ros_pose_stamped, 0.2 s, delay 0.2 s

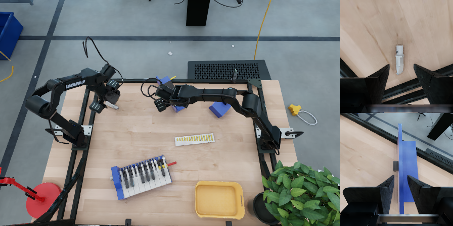R 232 19 73, 54 24 -81, 50 -86 8, 29. L 213 346 45, -1 -3 -100, -89 45 0, 55. Camera -293 -2 1013, 42 2 -91, 1 -100 -2
right_pose: {position: {x: 0.2317, y: 0.0192, z: 0.0728}, orientation: {x: -0.915, y: -0.258, z: -0.306, w: 0.044}}
right_gripper: {position: 0.0291}
left_pose: {position: {x: 0.2129, y: 0.3456, z: 0.0454}, orientation: {x: 0.525, y: -0.851, z: 0.009, w: 0.013}}
left_gripper: {position: 0.0548}

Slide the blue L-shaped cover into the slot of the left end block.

right_pose: {position: {x: 0.2319, y: 0.0201, z: 0.0724}, orientation: {x: -0.915, y: -0.259, z: -0.307, w: 0.042}}
right_gripper: {position: 0.0000}
left_gripper: {position: 0.0549}
